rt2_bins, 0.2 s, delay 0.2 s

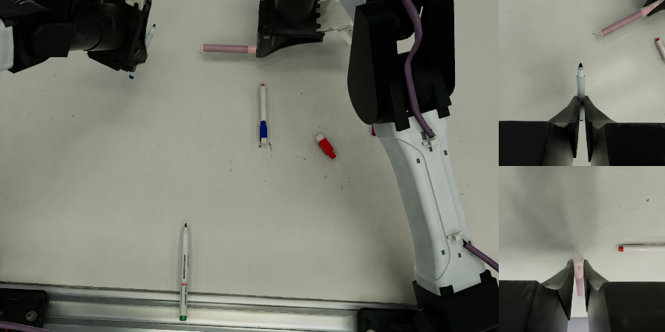R 451 -70 36, -1 2 -100, -100 -1 1, 13. L 370 116 116, 64 -30 -71, -43 -90 -1, 8. Camera -99 -65 704, 44 2 -90, 5 -100 1

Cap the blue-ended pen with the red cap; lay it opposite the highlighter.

0 128 128 127 128 128 128 255 128 128 128 129 128 128 255
